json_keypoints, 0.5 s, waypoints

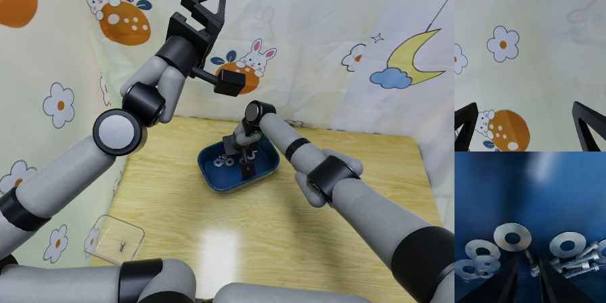R 512 84 20, 15 5 -99, -30 95 0, 19. L 454 143 547, 92 -39 8, 23 34 -91, 89. Camera 9 79 830, 53 4 -84, 8 -100 0
{"right": {"points": [494.3, 77.5, 138.6, 518.2, 64.9, 20.1, 506.4, 102.3, 20.2]}, "left": {"points": [344.0, 189.8, 537.1, 466.5, 161.9, 497.1, 441.8, 124.5, 596.7]}}

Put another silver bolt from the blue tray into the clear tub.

{"right": {"points": [494.3, 78.6, 135.8, 514.4, 74.9, 17.1, 508.4, 94.0, 17.2]}, "left": {"points": [343.9, 189.6, 537.2, 466.4, 161.7, 497.3, 441.7, 124.4, 596.7]}}
